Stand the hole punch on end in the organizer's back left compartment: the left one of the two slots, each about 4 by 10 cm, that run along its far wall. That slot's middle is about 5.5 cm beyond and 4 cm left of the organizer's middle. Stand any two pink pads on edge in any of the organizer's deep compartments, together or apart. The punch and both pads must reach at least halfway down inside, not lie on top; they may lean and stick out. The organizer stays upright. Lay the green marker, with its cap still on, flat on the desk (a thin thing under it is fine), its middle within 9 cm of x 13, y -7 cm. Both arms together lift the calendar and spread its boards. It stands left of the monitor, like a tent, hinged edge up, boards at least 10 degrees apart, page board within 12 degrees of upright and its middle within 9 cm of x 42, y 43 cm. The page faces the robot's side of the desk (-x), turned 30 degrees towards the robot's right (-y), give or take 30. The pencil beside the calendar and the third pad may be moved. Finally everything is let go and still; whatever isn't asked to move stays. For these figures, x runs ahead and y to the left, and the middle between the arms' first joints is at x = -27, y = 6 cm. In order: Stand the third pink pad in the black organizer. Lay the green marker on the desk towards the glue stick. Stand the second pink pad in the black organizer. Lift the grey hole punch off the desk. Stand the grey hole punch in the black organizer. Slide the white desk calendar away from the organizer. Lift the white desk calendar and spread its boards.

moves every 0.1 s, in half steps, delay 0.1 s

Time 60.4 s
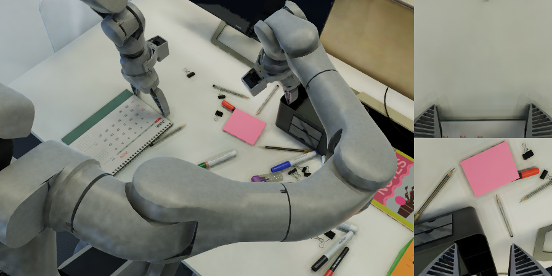C556 R549732444513594532448479582064e553657334 L462769462510599511575500434109e406618438

R447488482492518534500 L475498475
R443492477492518534500 L477496475
R443496477492518534500e506482494 L477496475
R439500473490516536500e508480490 L477498477
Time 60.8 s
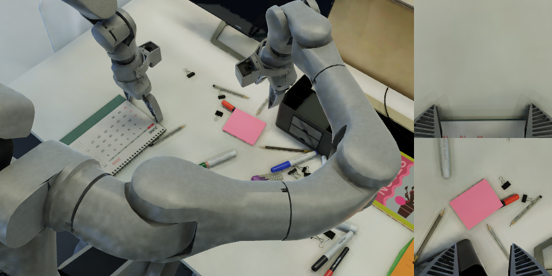C556 R536732439493596525464474590064e554655333 L458769457510599511575500434109e401617439

R447488482492516534500 L477498477
R445488481492518534500 L477498475
R441496477492518536500 L477498475
R441496477492518536500e505496482 L479498477
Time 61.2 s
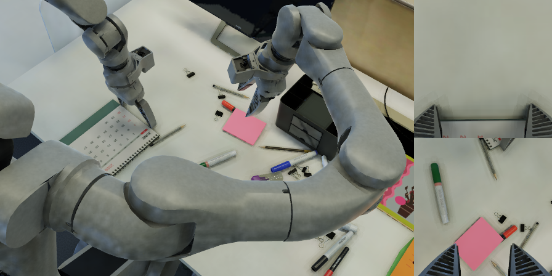C556 R524731434472594521481473594064e555654331 L453769452510599511575500434109e397616439

R441498475490518536500e507494480 L479498479
R445492479490518534500 L481498479
R445492481492518534500 L481498479
R441500475490516536500 L481498479
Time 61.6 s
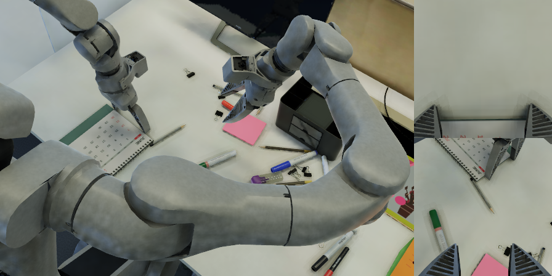C556 R512731429453586520499477597064e556655327 L450769448510599511575500434109e393615440

R437498475490516536500 L487496485
R439496477492518534500 L494492492
R441498475490518534500 L500478500
R441498475490518534500 L502464502
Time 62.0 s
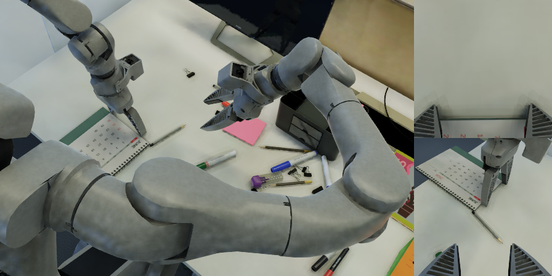C556 R499731424436574521515486598064e555659321 L448768446510599511575500434109e390614440

R443500475489520532500 L516458503507498488500
R445502473487520531500 L530458501513498477500
R447504472487522529500 L538464502517496469500
R447508470485522527500 L544466502520494467500
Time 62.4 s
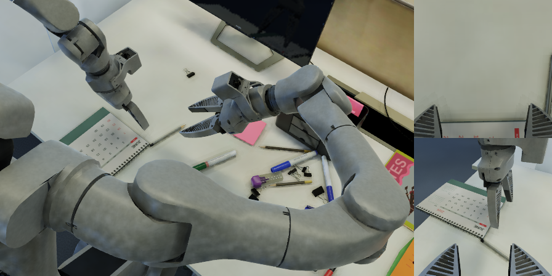C556 R488731420424560526531498595064e555662313 L453761447522596519575496433109e382613439

R447510468483524525500 L544470500518494467500
R451510470483524523500 L542472498518494465500
R453510468481526523500 L540474498518494465500
R455510468479526521500 L538474496518494467500
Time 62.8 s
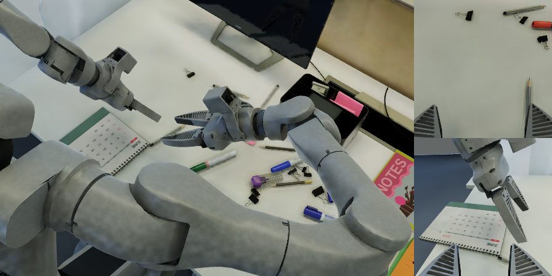C556 R479733414420551533546515588064e554663305 L462754449544583534574488434109e372619438

R457514468479526519500 L528482495513494475500
R457514468477528519500 L518490493507496480500
R458514466477528519500 L508496494502498490500
R460514466477528519500
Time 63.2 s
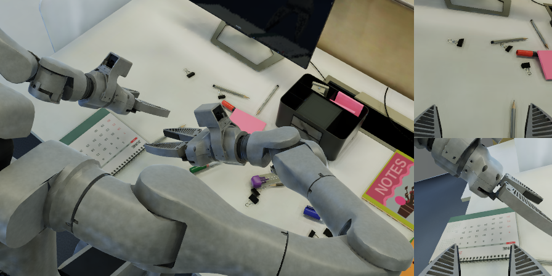C556 R471736409421546541558534574064e553662296 L467752448554574541574482435109e369626438

R461514468475528517500
R459514468475528517500
R459514468477526519500
R459514468477528519500
